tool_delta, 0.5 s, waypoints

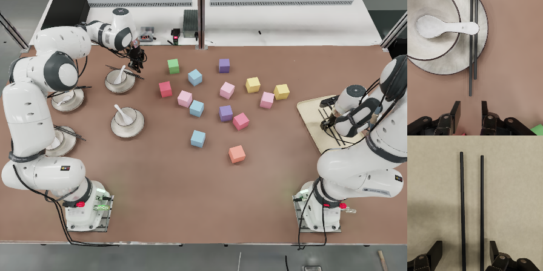R 692 1102 609, 20 98 5, 95 -20 24, 66. L -359 1008 939, 0 100 0, 36 0 93, 29. Camera 1119, 0 89 45, 100 0 0

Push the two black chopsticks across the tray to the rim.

R497501493499500500501 L500500500500500500501
